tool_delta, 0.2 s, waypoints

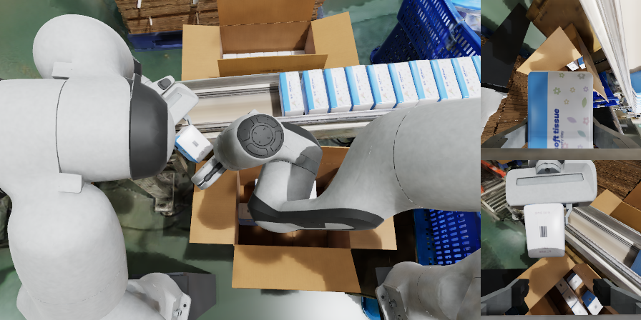R -60 701 272, -28 93 25, 67 0 74, 76. L -171 755 344, 67 49 -56, 67 -6 74, 48. Camera 906, -3 94 35, 100 3 0

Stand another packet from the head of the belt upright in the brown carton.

R514492497502502495501 L497497510497494495496
